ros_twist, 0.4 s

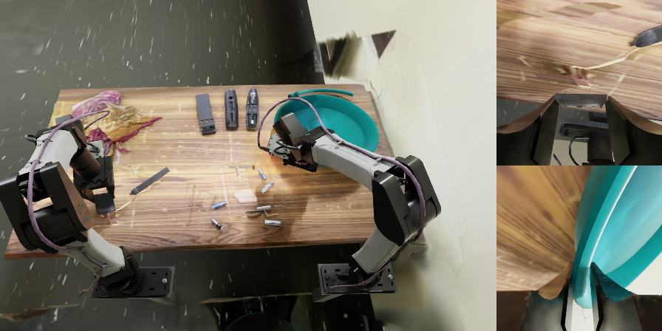R 334 -214 92, 44 -22 -87, 81 -32 49, 16. L 232 419 76, -1 3 -100, 25 -97 -3, 51. Camera -124 14 876, 49 -3 -87, -2 -100 2

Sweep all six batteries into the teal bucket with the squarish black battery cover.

right_twist: {linear: {x: 0.004, y: 0.002, z: 0.010}, angular: {x: -0.01, y: -0.03, z: 0.00}}
right_gripper: {position: 0.000}
left_twist: {linear: {x: 0.000, y: -0.001, z: 0.000}, angular: {x: 0.01, y: 0.00, z: 0.00}}
left_gripper: {position: 0.011}
